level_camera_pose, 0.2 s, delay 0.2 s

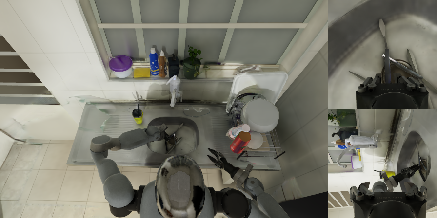R 248 1094 397, -68 17 71, 12 99 -12, 85. L 18 1377 628, 39 87 31, 63 0 -78, 30. Camera 1287, -2 84 54, 100 2 0
R562774349432517571512599488085 L505844407539587531563500422030

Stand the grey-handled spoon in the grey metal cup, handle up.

R562773349432517571512598488086 L505846408538587532564500423000
